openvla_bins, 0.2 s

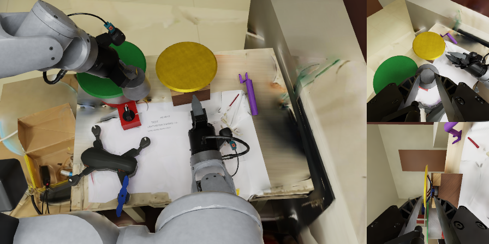R 29 -54 894, -17 -88 44, 7 43 90, 25. L -128 -112 804, 42 10 90, 64 67 -37, 31. Camera 876, -7 -43 -90

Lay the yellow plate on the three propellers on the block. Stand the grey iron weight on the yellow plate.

129 129 132 128 128 128 81 151 112 134 127 126 125 0
